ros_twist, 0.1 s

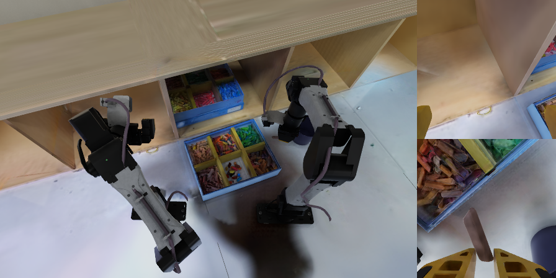R 256 -230 138, -10 5 -99, 94 -33 -11, 13. L 192 279 319, 84 2 -55, 2 -100 -2, 94. Camera -177 30 872, 49 3 -87, 3 -100 -2

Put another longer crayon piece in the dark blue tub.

right_twist: {linear: {x: 0.084, y: -0.139, z: 0.001}, angular: {x: -0.04, y: -0.08, z: -0.44}}
right_gripper: {position: 0.008}
left_twist: {linear: {x: 0.000, y: 0.000, z: 0.000}, angular: {x: 0.00, y: 0.00, z: 0.00}}
left_gripper: {position: 0.094}
